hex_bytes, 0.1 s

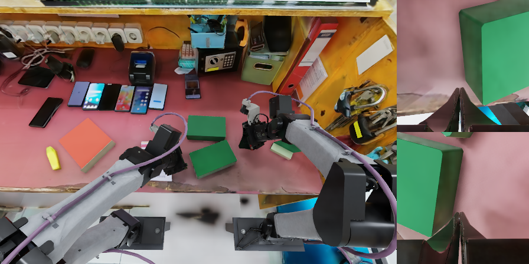R 170 623 262, -56 79 26, 77 37 53, 0. L -46 624 179, 31 88 36, 88 -41 24, 0. Camera 694, 1 89 45, 100 -1 0

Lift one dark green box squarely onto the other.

7E88258537EA81A805FFF7FF7DA85C800800800FFF
